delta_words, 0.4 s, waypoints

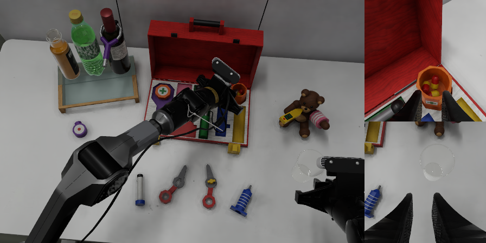R 286 727 199, 2 81 59, 100 0 -3, 18. L 134 863 500, 54 65 54, 71 0 -70, 18. Camera 954, 0 91 42, 100 0 0

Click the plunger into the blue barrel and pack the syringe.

R left 17 down 16 near 3 tipnear 3 cw 4 tipleft 4 open 6 L left 40 up 2 near 103 cw 11 tipleft 15 open 4
